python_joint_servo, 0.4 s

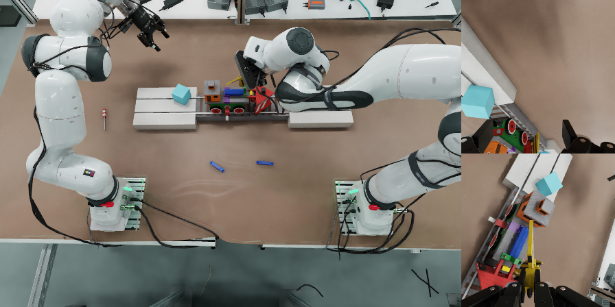R joints 26 -4 27 -130 -12 156 -56, 392 -29 322, 39 32 -87, 78 40 49, 12. L joints -13 41 16 -78 -45 94 -59, 647 344 199, -27 -55 -79, 93 -35 -8, 83. Camera -248 14 1157, 36 2 -93, 1 -100 -2
right.servo_j([0.445, -0.073, 0.469, -2.275, -0.213, 2.725, -0.980])
right.gripper.move(0.012)
left.servo_j([-0.231, 0.715, 0.271, -1.353, -0.784, 1.644, -1.034])
left.gripper.move(0.083)

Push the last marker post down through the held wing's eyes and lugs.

right.gripper.move(0.000)
left.servo_j([-0.075, 0.376, 0.214, -1.989, -0.476, 2.123, -0.502])
left.gripper.move(0.082)
